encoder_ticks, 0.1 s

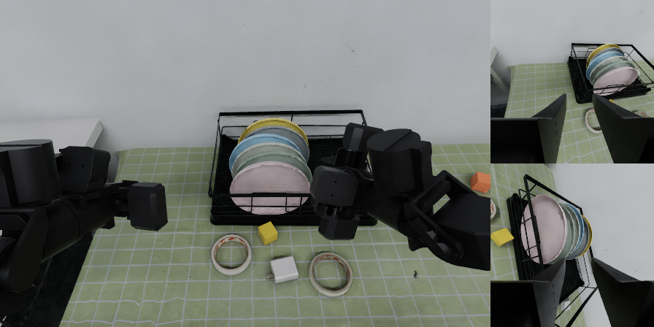R joints 34 81 40 12 10 -57, 357 -91 248, 81 34 -47, 57 -26 78, 33. L joints -4 57 42 -20 14 0, 318 232 284, 78 -29 -56, -26 -96 14, 33. Camera 9 50 672, 66 0 -75, -5 -100 -5
2436,2967,2505,2183,2161,1398,33,2001,2695,2525,1822,2204,2046,33

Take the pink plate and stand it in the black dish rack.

done
